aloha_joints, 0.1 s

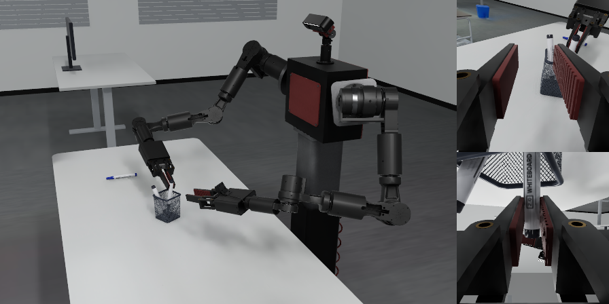R joints -45 96 142 -47 42 102 71, 558 8 129, -12 91 -41, -99 -16 -6, 13. L joints 85 82 -96 -99 -87 39 56, 527 220 172, 54 -83 -16, -82 -56 12, 31. Camera 935 1678 875, -32 -88 -34, -94 34 0
[1.479, 1.431, -1.669, -1.731, -1.510, 0.681, 0.971, 0.37, -0.785, 1.683, 2.472, -0.827, 0.728, 1.786, 1.234, 0.15]

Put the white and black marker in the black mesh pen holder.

[1.479, 1.431, -1.669, -1.731, -1.510, 0.681, 0.971, 0.37, -0.791, 1.663, 2.446, -0.796, 0.750, 1.769, 1.226, 0.00]
